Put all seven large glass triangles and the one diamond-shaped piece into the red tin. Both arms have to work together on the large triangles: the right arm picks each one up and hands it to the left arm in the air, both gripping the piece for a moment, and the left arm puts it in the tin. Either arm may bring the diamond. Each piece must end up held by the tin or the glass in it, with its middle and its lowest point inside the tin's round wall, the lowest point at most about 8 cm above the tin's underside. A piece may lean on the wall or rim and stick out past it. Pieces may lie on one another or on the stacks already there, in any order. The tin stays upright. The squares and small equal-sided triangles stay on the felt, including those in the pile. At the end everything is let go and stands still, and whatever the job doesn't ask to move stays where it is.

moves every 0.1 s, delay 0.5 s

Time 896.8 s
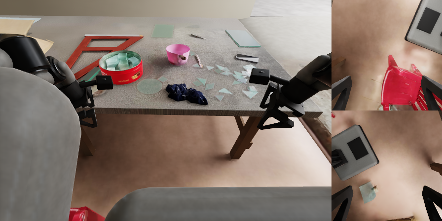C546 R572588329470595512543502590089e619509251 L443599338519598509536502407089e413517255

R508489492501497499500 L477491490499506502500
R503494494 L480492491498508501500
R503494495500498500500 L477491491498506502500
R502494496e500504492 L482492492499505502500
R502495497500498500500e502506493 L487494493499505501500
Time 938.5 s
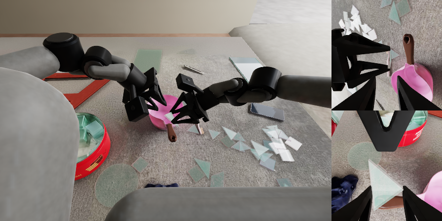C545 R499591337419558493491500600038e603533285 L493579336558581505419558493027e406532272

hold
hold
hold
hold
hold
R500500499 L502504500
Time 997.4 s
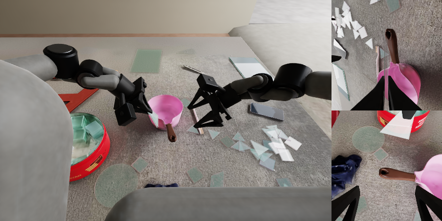C545 R516590336424564491483494598071e608525277 L482589339558581503420558486004e408528273

R517507501503493497500 L473505498498494502500
R517507501503493497500 L473505497498494502500
R519508500504491496500 L468506497498493502500
R525511502505490494500 L459507497497491502500
R516507500503493496500 L472506497498494502500
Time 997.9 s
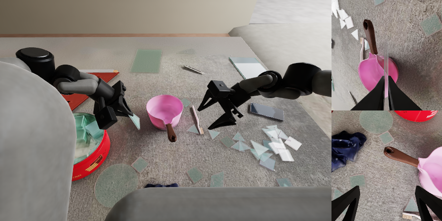C545 R526594337431571485467488594071e608525276 L467592339555583507421555474004e406523266

R515507501503493497500 L474505497498494501500
R519508500504490496500 L470505497497493501500
R525512502505490495500 L460508496496491502500
R513507500503493497500e502507500 L474505496498494501500
R513507500503493497500 L476504496498494501500
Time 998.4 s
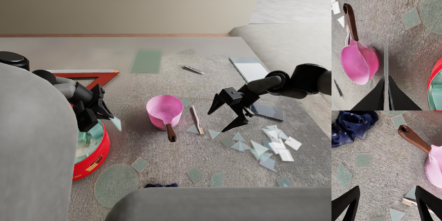C545 R536599338440577481453485587071e609526276 L452594338551585511423552463004e405518262

R518509499504490496500 L470505496498493502500
R523511499504489495500 L460508496497491502500
R515507501503494497500 L474505496498494501500
R512507500503493498500 L476505497498494501500
R517509501504490496500 L471504498498493501500
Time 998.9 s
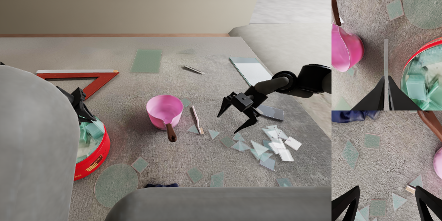C545 R546603339448583478440483578071e609528276 L438597338548587514427548452004e405517259

R523511501505489495500 L460506497497491502500
R512507500503492497500 L474503498498494501500
R512507500503493497500 L476503498498494501500
R517508501504490496500 L471504497498493501500
R523510502505489495500 L461506497497491503500
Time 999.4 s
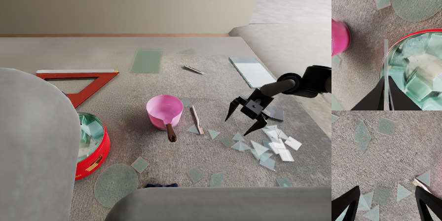C545 R555607338458588477428483567071e609530276 L424600336544588516432544442004e405516259

R514508501503493497500 L476504497498495502500
R513509500503492497500 L477504498498495501500
R520511501505489496500 L472505498498494501500
R521511502505490496500 L467506497497492502500
R522515501505488496500 L478505498498495501500
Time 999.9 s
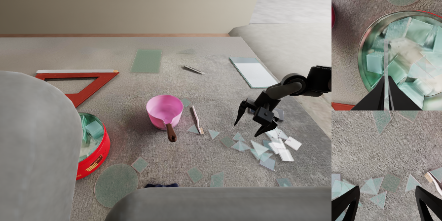C545 R566611339469592478417485553071e609532278 L408602335539590518439540431004e405517259

R524518502506485495500 L485504500499497500500
R517514500504490496500 L491502499
R516515499504490497500 L496501498
R521518501506486495500
R515515499504490496500
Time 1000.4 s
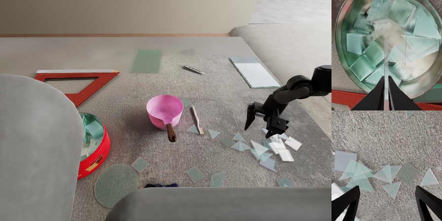C545 R577616340482596481408490537071e609535278 L394604334534592519447536423004e404520261

R507521496502491499500
R508522499503490499500
R507520498502493498500
R497520495500496500500
R494516499500497502500
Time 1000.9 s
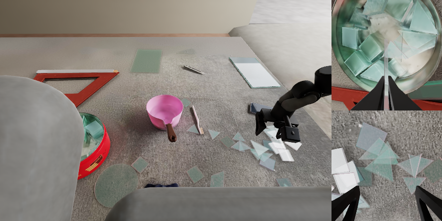C545 R591624341496599488402498517071e609541278 L391605334534592519448535422004e404522262

R495514500
R495513499500498501500
R497512498e498500502
R497508499e499496502
R498505501
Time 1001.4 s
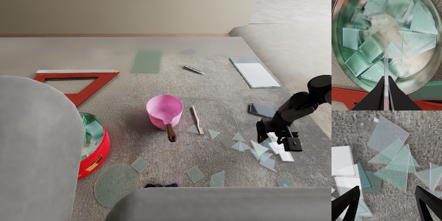C545 R596633341502600491400502507071e609550277 L391605334534592519448535422004e404522262

R499503505
R497506503
R496506502
R496504500e499497502
R496502500e500496501
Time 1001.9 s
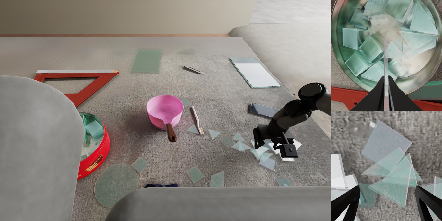C545 R595640339501599490400502504071e608553278 L391605334534592519448535422004e404522262

hold
R500498503
R500498502
R500498502
R499498502
